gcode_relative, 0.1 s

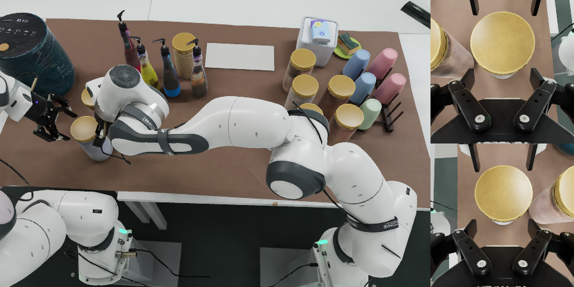R 283 406 162, 3 46 -89, 100 -7 0, 82. L 291 501 162, -2 -52 -85, -100 4 0, 82. Camera -196 18 1077, 44 2 -90, 5 -100 0

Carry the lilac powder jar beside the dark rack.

T1 G91 G1 X0.5 Y4.3 Z-4.6 A0.0 B0.0 C0.0 S82.2
T2 G91 G1 X0.1 Y-4.0 Z-4.2 A0.0 B0.0 C0.0 S82.2
